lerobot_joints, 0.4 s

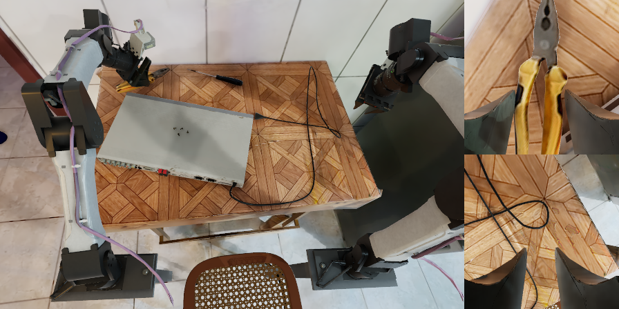R joints -4 101 91 -53 12 21, 401 -361 175, 44 -24 -87, -47 -88 0, 30. L joints 6 149 136 -47 33 48, 597 300 55, 47 -50 -72, -77 -64 -5, 53. Camera -16 70 681, 45 -9 -89, -3 -100 9
{"right_j1.pos": -4.2, "right_j2.pos": 100.7, "right_j3.pos": 91.2, "right_j4.pos": -53.1, "right_j5.pos": 11.8, "right_j6.pos": 21.4, "right_grip.pos": 34, "left_j1.pos": 6.0, "left_j2.pos": 148.9, "left_j3.pos": 135.5, "left_j4.pos": -46.8, "left_j5.pos": 33.3, "left_j6.pos": 48.2, "left_grip.pos": 61}

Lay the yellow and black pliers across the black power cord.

{"right_j1.pos": -4.2, "right_j2.pos": 100.7, "right_j3.pos": 91.2, "right_j4.pos": -53.1, "right_j5.pos": 11.8, "right_j6.pos": 21.4, "right_grip.pos": 34, "left_j1.pos": 2.0, "left_j2.pos": 139.0, "left_j3.pos": 124.8, "left_j4.pos": -39.6, "left_j5.pos": 33.1, "left_j6.pos": 41.4, "left_grip.pos": 23}
